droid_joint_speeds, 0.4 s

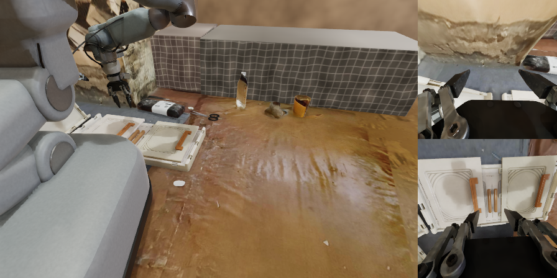R joints 0 58 -70 103 151 1 79, 326 -92 195, -4 -11 -99, -22 -97 12, 59. L joints 69 -74 -24 -102 -13 37 0, 547 212 238, 81 -11 -57, -15 -99 -2, 101. Camera -598 -498 666, 81 1 -58, 1 -100 0

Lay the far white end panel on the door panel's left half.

done
